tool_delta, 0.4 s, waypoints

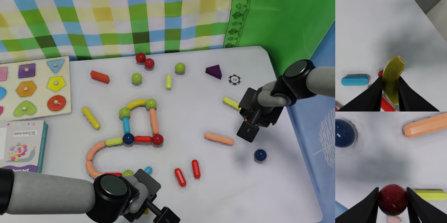R 241 764 370, -1 100 1, -86 -2 52, 34. L -69 757 141, 0 100 0, -63 0 -78, 19. Camera 830, 0 89 46, 100 0 0

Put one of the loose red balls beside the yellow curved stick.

R507500487502501501493 L528493527501500525488
